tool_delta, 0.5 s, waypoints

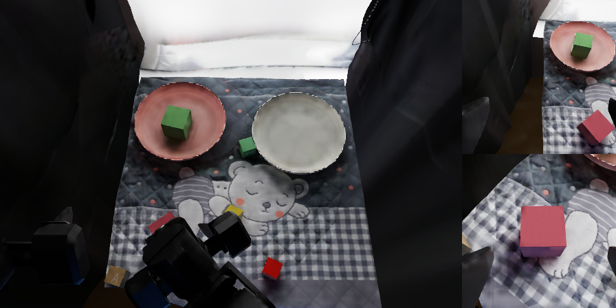R -85 596 124, -38 75 54, 81 0 58, 86. L -241 419 121, 2 65 76, 100 -2 -1, 86. Camera 702, 0 90 44, 100 0 0

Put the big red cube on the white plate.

R500496516500500501500 L499497492500501500500
